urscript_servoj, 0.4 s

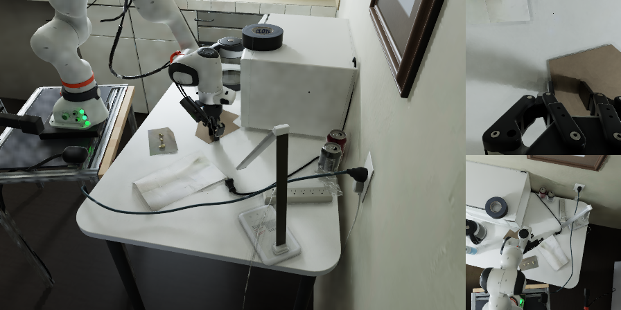R joints -15 27 0 -134 5 161 -46, 497 -128 13, 0 4 -100, -44 90 3, 40. Camera 497 -1176 795, 5 76 -64, 100 -7 0
servoj([-0.2585, 0.4646, -0.0031, -2.3341, 0.0795, 2.8124, -0.8053])
rq_move(140)

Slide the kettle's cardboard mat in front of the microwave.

servoj([-0.1763, 0.4091, -0.0269, -2.4825, 0.1032, 2.8875, -0.6592])
